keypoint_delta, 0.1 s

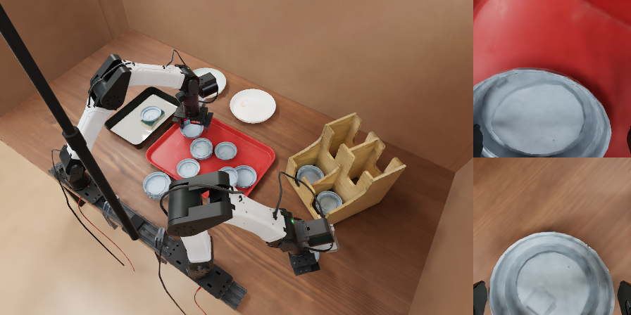R 196 925 322, 38 92 13, 16 7 -98, 87. L -164 938 810, -1 100 0, 98 1 -19, 93. Camera 965, 0 81 58, 100 0 0

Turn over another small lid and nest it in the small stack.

R504485503504497509509497492 L500500500493500501506500499
